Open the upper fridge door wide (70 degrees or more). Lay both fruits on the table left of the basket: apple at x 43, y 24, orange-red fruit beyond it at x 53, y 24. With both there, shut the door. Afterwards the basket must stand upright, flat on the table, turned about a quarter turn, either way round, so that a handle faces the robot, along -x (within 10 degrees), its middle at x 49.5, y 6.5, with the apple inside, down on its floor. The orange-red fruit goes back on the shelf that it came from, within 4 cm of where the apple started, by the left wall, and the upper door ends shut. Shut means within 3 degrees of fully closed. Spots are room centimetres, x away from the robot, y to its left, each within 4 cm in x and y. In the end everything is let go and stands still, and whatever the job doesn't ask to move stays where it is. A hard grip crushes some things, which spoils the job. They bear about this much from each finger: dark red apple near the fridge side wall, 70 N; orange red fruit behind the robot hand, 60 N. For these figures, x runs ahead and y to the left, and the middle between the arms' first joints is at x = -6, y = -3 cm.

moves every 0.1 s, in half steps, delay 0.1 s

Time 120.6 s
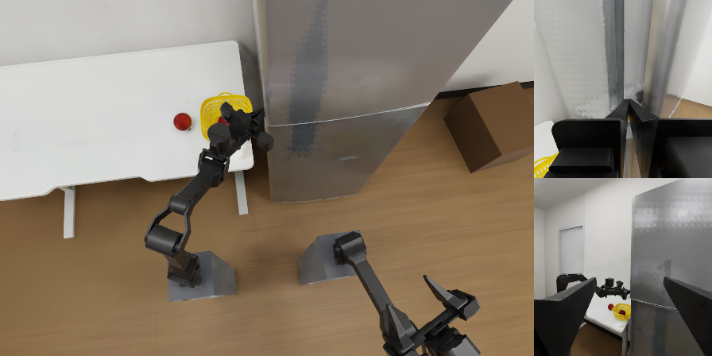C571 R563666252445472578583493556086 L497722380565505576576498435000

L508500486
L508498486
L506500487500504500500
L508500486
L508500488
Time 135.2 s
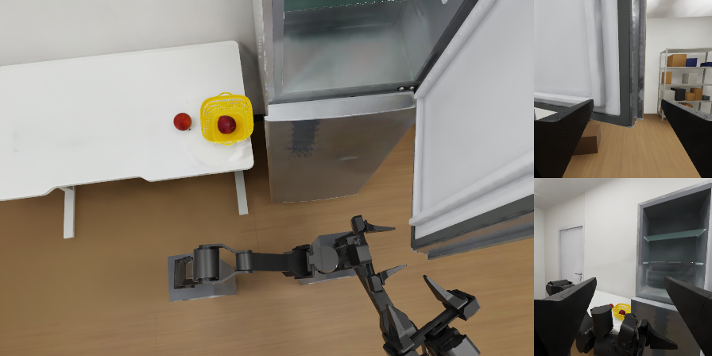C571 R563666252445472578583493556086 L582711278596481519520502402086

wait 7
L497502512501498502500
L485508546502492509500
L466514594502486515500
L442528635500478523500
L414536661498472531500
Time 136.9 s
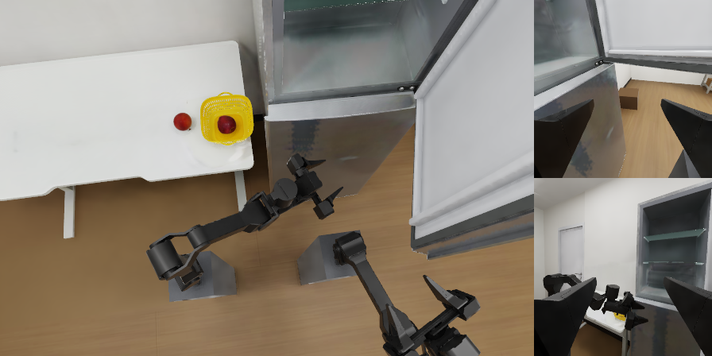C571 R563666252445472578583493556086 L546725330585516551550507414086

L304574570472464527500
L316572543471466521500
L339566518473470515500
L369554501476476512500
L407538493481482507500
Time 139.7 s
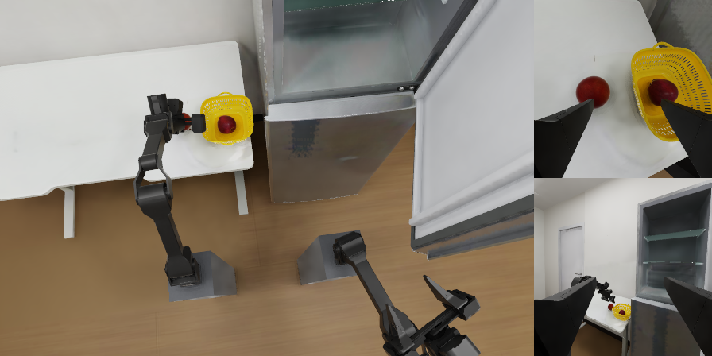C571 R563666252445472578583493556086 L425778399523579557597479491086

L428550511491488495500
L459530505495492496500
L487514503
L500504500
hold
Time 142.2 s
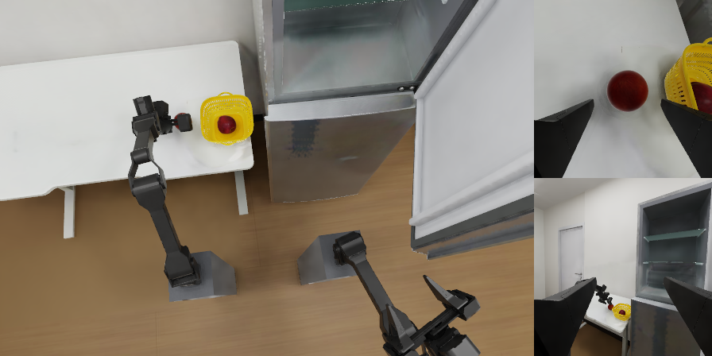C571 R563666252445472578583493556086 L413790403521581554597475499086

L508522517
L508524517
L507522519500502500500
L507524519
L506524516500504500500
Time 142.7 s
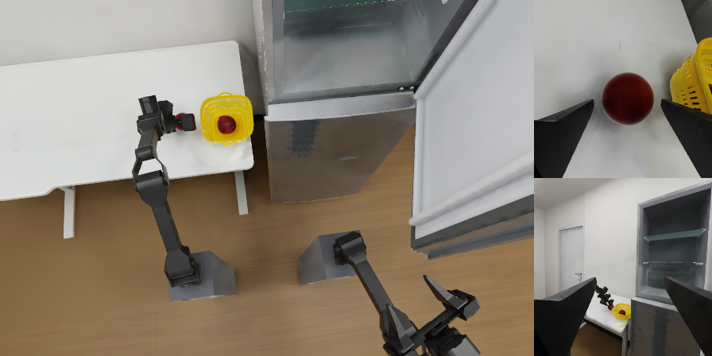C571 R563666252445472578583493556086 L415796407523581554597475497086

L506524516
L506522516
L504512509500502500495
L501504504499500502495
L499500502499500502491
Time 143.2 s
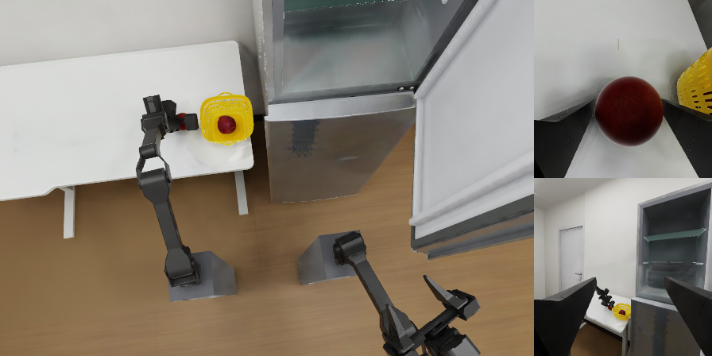C571 R563666252445472578583493556086 L416801410524581553597475496081

L500502500500500500491
L501500498500500500495
L501500498500500500491
L502500501500500500491
L498498501500500500491
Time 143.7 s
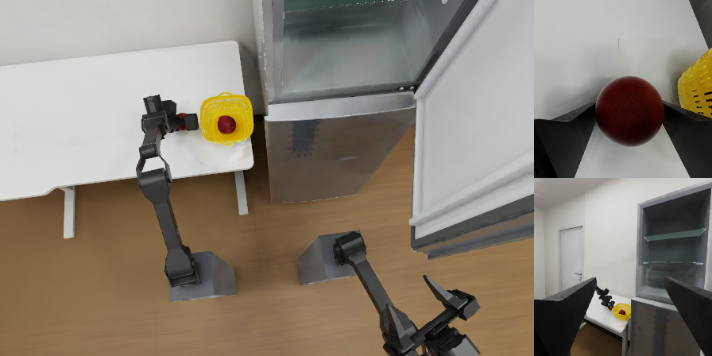C571 R563666252445472578583493556086 L416801410523582553597475496068

L502498501500500500491
L500500500500500500495
L500500500500500500495
L501452490501486490495
L504404478503474482506
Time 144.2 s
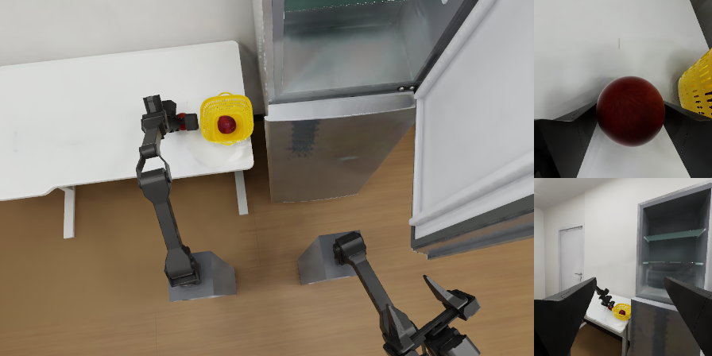C571 R563666252445472578583493556086 L416800409523582553597474497066

L503378474504466476500
L503376476504466478500
L500428484502480486500
L502476494499494496500
hold
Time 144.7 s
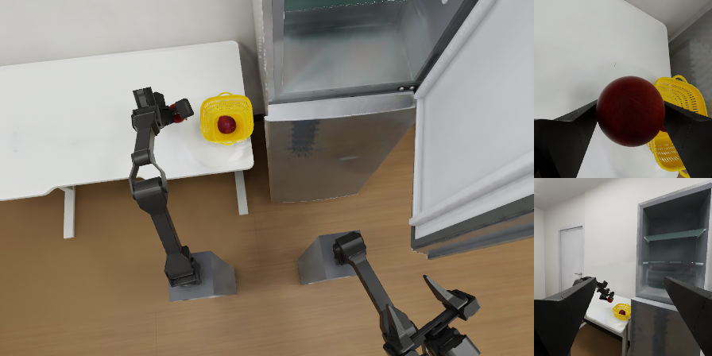C571 R563666252445472578583493556086 L417776405521577560590460519066

hold
hold
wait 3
L504498501502500499500
L512490501503498497500
L529480500507494491500
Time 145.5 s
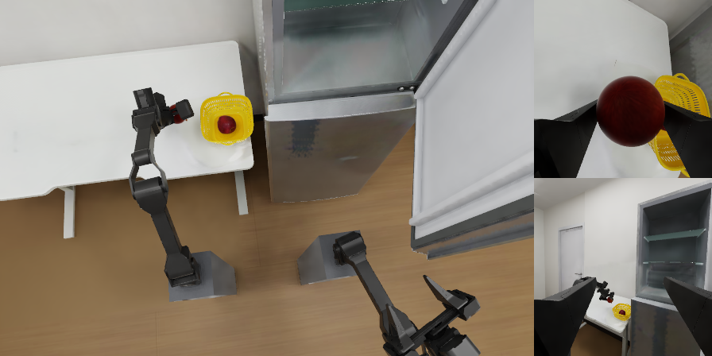C571 R563666252445472578583493556086 L417777405522577560590461518066

L548468501511492489500
L563462499515492483500
L576450494516492480500
L585446486518490474500
L593440478519490470500
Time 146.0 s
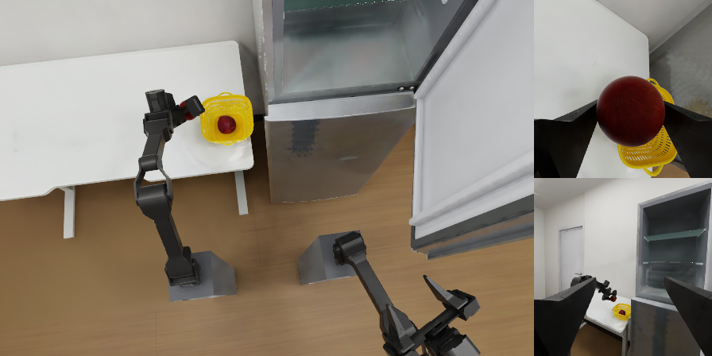C571 R563666252445472578583493556086 L431768405526568569583448520066

L598434467518492466500
L603434456517494461500
L607432444518496457500
L604430431519500453500
L599432419516502450500
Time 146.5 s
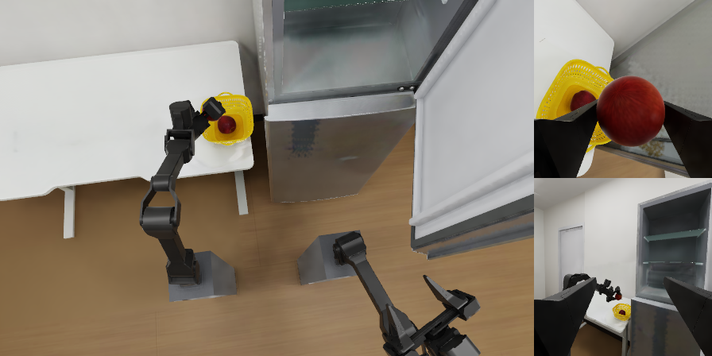C571 R563666252445472578583493556086 L457751395538546580560422516066

L595434410514506448500
L585440403512510449500
L574446398509512451500
L564452395505514452500
L553458397503516453500
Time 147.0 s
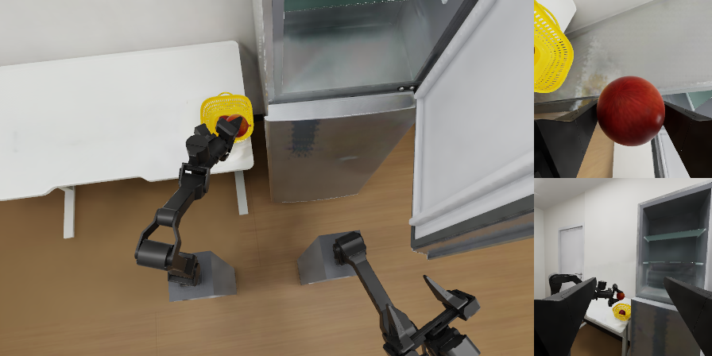C571 R563666252445472578583493556086 L478735372556517581522403505066

L542464402502516457500
L531470409502516461500
L524478420500516469500
L518482436501512475500
L511488453499510481500
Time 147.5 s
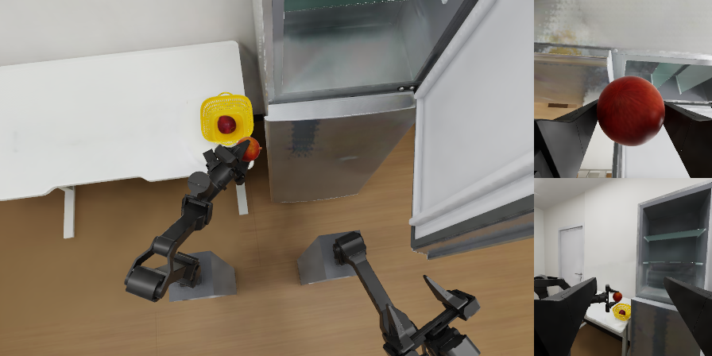C571 R563666252445472578583493556086 L487726350567495574489401503066

L506494472499506489500
L501498488
hold
hold
hold
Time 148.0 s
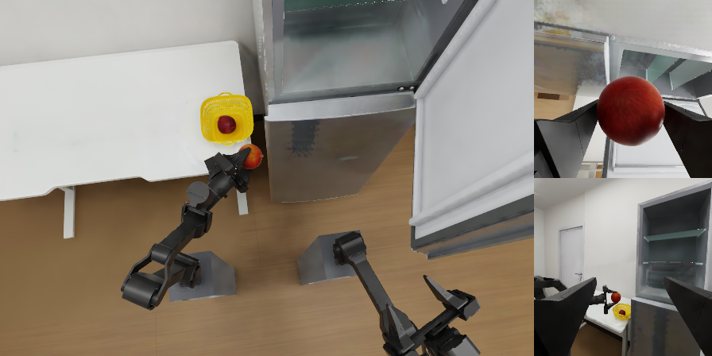C571 R563666252445472578583493556086 L489725345569491571483402504066

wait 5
R497498503
R491490518501498498500
R481480540497496495500
R471472560497494495500
R459468580495492495500
R450470600492490492500
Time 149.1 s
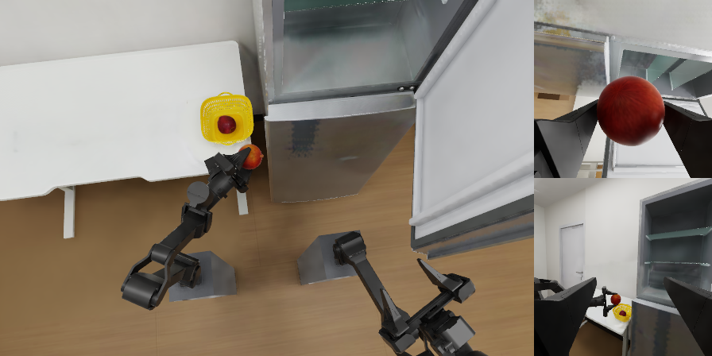C571 R559661261442475577581492558086 L489725345569491571483402504066

R439476614491490489500
R428488625491488489500
R418500631492486490500
R410518637491486489500
R404538637489486487500
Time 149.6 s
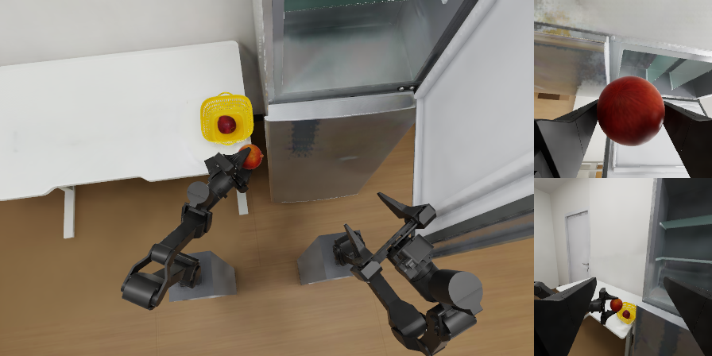C571 R541658292432487573574490567086 L489725345569491571483402504066

R402558631489484487500
R402576622491484487500
R404592608491484487500
R408608593491484487500
R419616577491486489500
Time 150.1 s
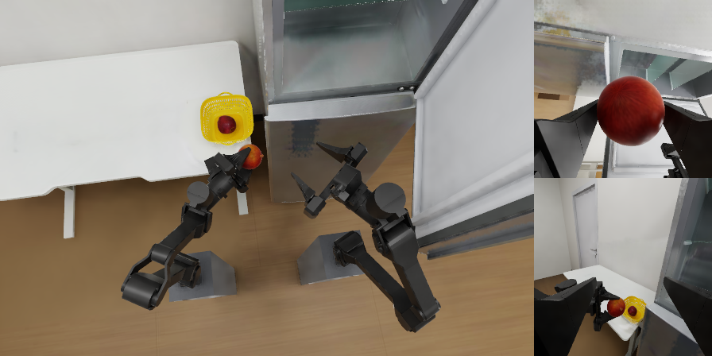C571 R516676323423502563563489577086 L489725345569491571483402504066

R426620558491486489500
R436618543492486490500
R446616531492486490500
R458604515494488492500
R469592506495490495500
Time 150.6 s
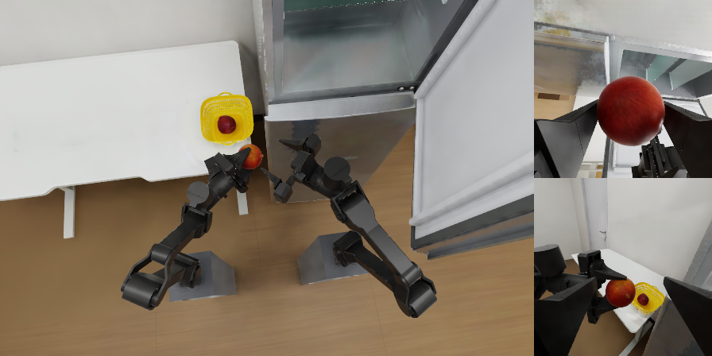C571 R499707336417516553552491585086 L489725345569491571483402504066

R479574502497492495500
R485554500497494495500
R490530497
R497510497
hold
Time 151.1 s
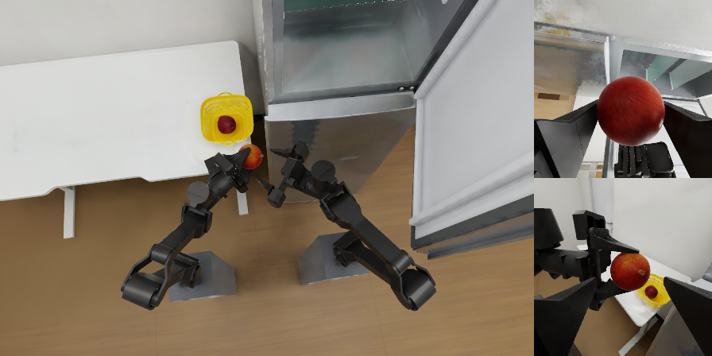C571 R495721336414520548547491588086 L489725345569491571483402504066

hold
hold
hold
R490502506
R482506512500498500500
R482506514
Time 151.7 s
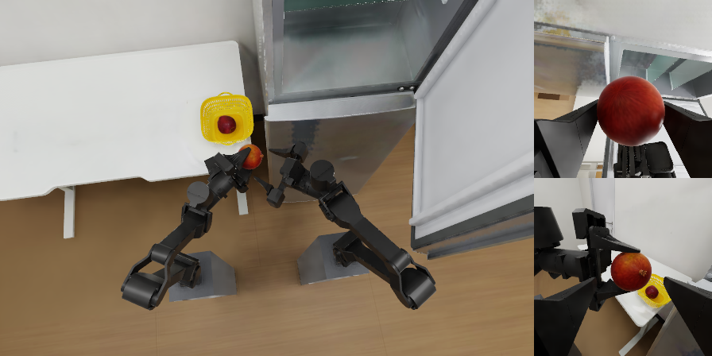C571 R494721336414520547547491588086 L489725345569491571483402504066

R482506512500498500500
R483506510
R485504508
R490502508500498500500
R492504506
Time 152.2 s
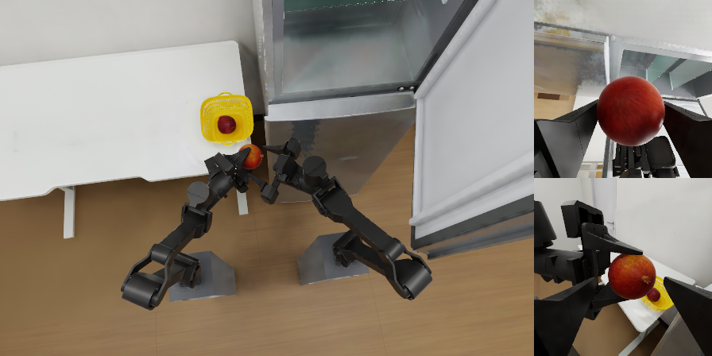C571 R490723339414520546545491589086 L489725345569491571483402504066

R492504508
R488504505
R490502506
R493502504500498500500
R493502504
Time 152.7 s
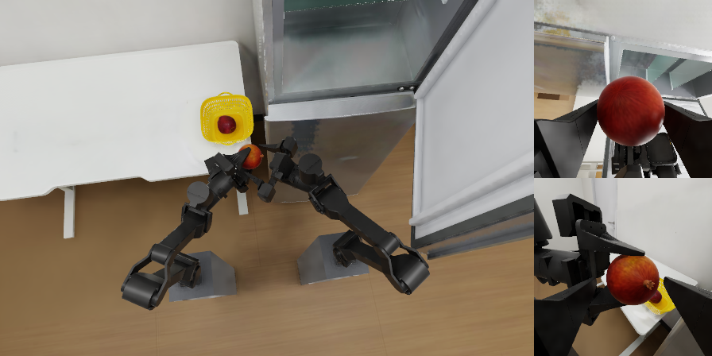C571 R487724340413520545544491589086 L489725345569491571483402504066

R492502506
R492504506
R493502504
R495502505
R495502505500498500500
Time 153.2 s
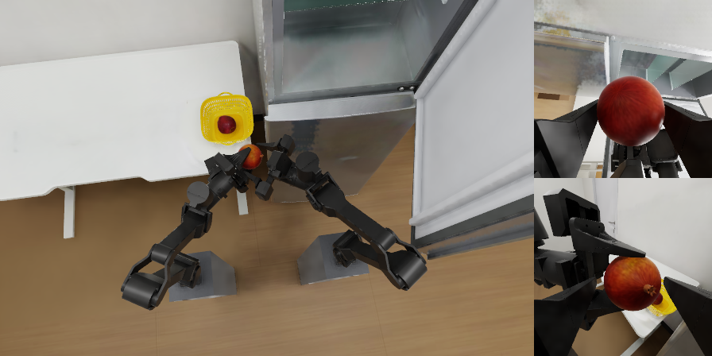C571 R486724341413520545544491590086 L489725345569491571483402504066

R493502504
R493502504
R491504504
R495502505
R498500501500498500495
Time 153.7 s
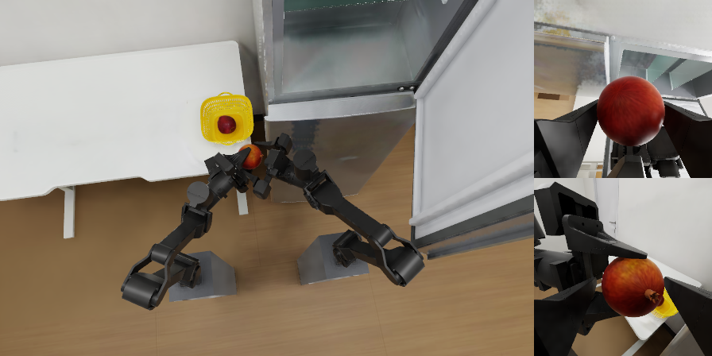C571 R484725342412520544543491590086 L489725345569491571483402504066

R500500500500500500495
R502498501500500500491
R500500500500500500491
R500500500500500500491
R500502500500500500491
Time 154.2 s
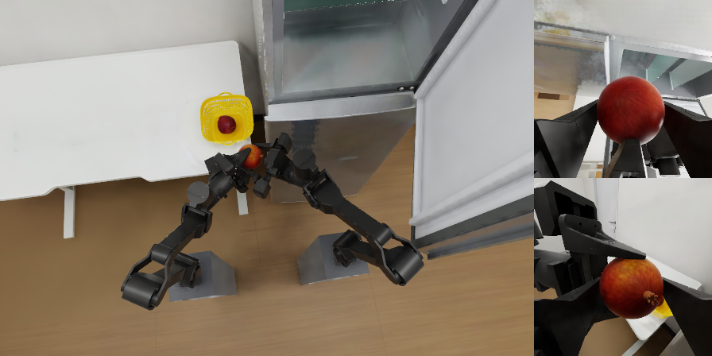C571 R484725343412520544543491590071 L489725345569491571483402504066

R502500501500500500495
R500500500500500500491
R500500500500500500491
R500500500500500500495
R500498500500500500491
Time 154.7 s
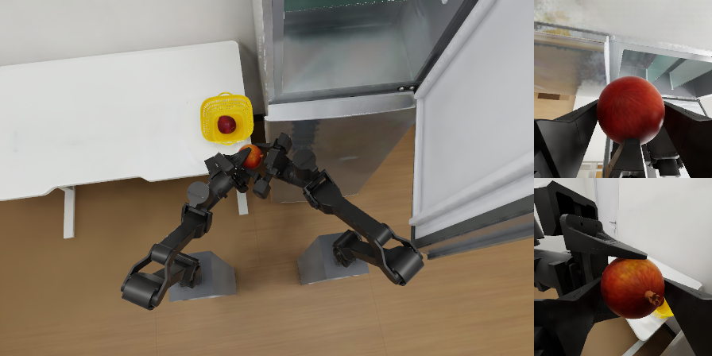C571 R484725343412520543543491590067 L489725345569491571483402504066

R500500500500500500495
R500500500500500500495
R500500500500500500495
R500500500500500500506
hold
hold
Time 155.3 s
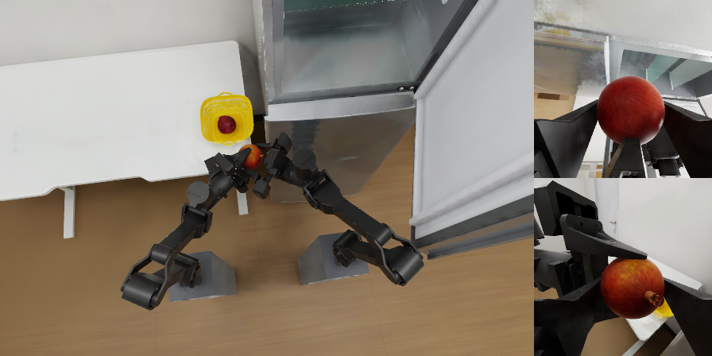C571 R484725343412520543543491590068 L489725345569491571483402504066

hold
L499500502500500500518
L500500500502500501518
L500500500500500500511
hold
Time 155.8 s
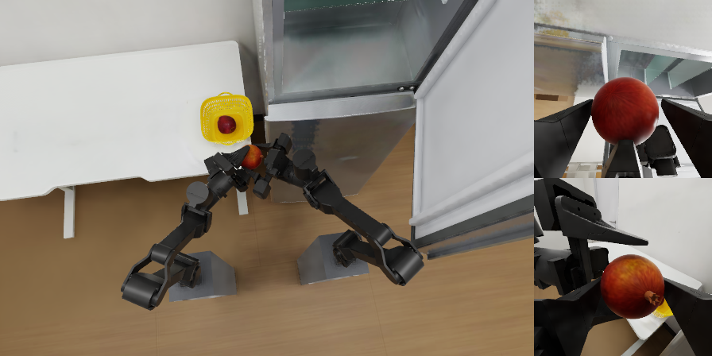C571 R484725343412521543543491590068 L488724345569490572483402503086

L500504500
hold
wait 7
R509498513500504500500
R535488547498516499500
R569474588494532498500
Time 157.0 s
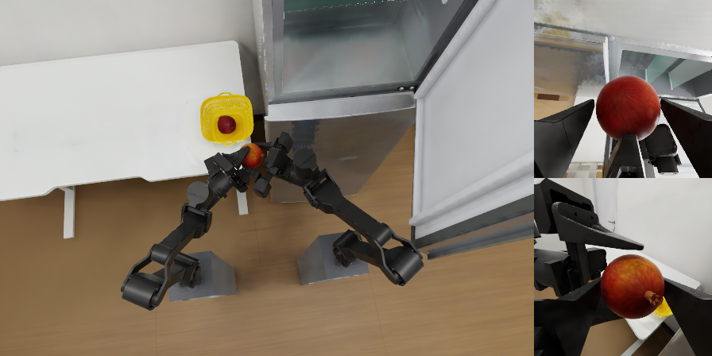C571 R485725345414521546545491589068 L488724345569490572483402503084

R607462617492546500500
R640454626491554502500
R663452618491556502500
R672454597491556502500
R663460572491550502500
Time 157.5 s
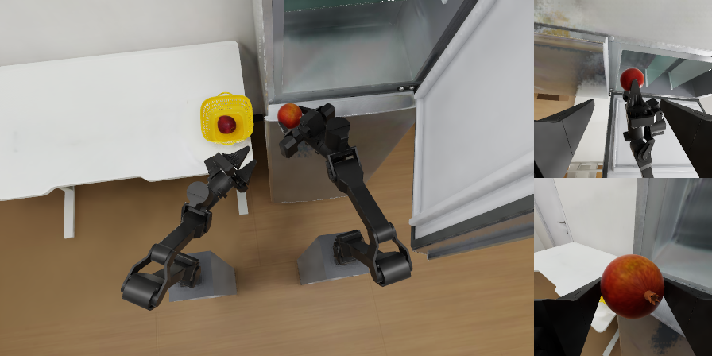C571 R517715374440525576578496563068 L488724345569490572483402503084

R631468544493540502500
R583480523496524501500
R531492509498508501500
R506500502
hold
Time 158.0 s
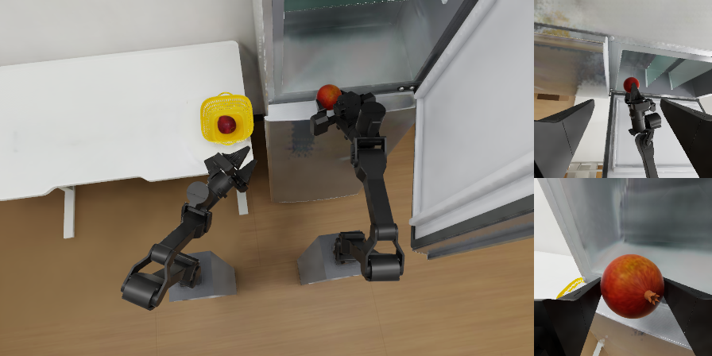C571 R541709383460528587591500542068 L488724345569490572483402503084

hold
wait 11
R498496506
R495488519
R494482538
R490476558500498500500
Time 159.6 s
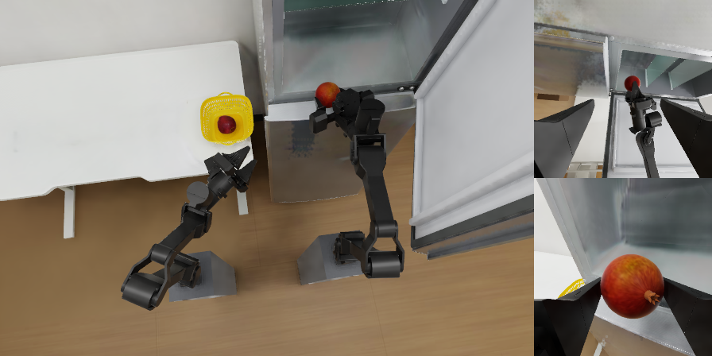C571 R539708386459528587590500543068 L488724345569490572483402503084

R484476574
R480476588500496500500
R477482597500496500500
R478488604500496500500
R471496604500494500500
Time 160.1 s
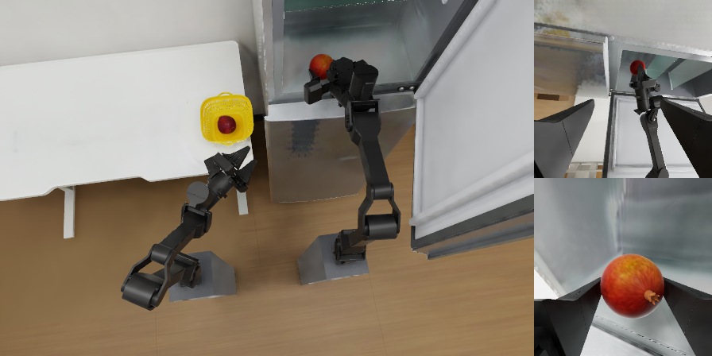C571 R535703407456528586589500546068 L488724345569490572483402503084

R469504604
R469514597500496500500
R470522587498496499500
R473524574
R478524558500496500500
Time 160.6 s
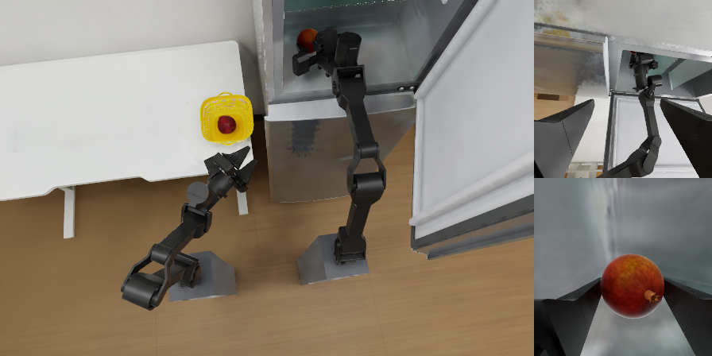C571 R527707431453529583587500549068 L488724345569490572483402503084

R483520545
R489512526
R495504509
hold
hold
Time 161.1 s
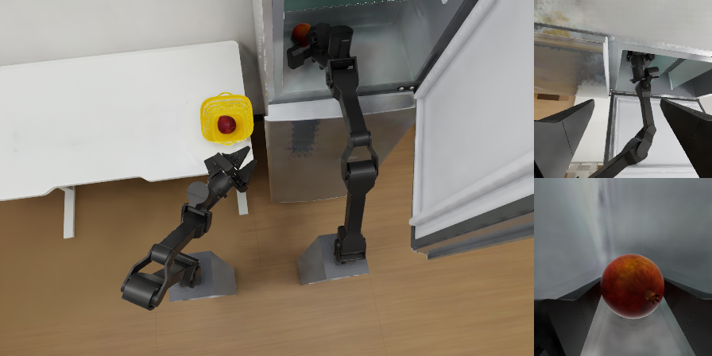C571 R524711438451528583586501551068 L488724345569490572483402503084

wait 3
R498504499498500499490
R498508499
R499508502
R502510501
R500510500
R502508501
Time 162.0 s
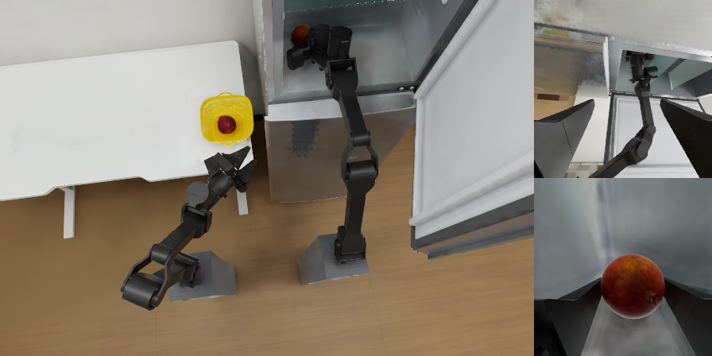C571 R524713438452529582586501550067 L488724345569490572483402503084

R500508500
R500510500
R502508501
R500508500
R500506500
